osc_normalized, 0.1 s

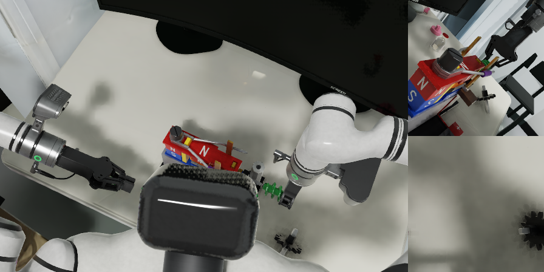R 241 -156 131, 0 0 -100, -94 34 0, 19. L 205 159 189, -18 -91 -37, -74 -12 66, 12. Camera -44 -20 981, 42 5 -91, 13 -99 0

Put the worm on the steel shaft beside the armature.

[0.006, 0.017, -0.001, 0.000, 0.000, 0.000, 1.00, 0.000, 0.000, 0.000, 0.000, 0.000, 0.000, 0.60]
